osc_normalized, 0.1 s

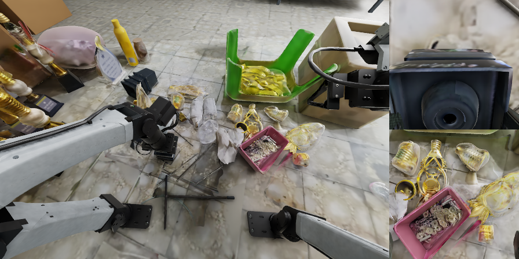R 281 -315 305, 49 0 -87, -1 -100 -1, 98. L 238 146 64, 11 -2 -99, -9 -100 1, 75. Camera 53 4 541, 50 5 -87, 5 -100 -2

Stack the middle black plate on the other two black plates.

[0.000, 0.000, 0.000, 0.000, 0.000, 0.000, -1.00, -0.003, 0.000, -0.005, 0.003, 0.005, -0.002, -0.40]
